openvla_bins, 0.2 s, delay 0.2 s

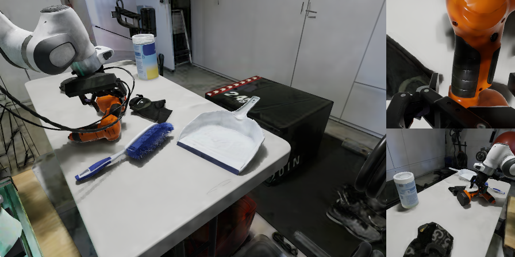R -294 -74 828, 14 66 74, -97 23 -2, 87. Camera 450, -2 -83 -55

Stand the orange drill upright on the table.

128 129 129 128 128 128 254
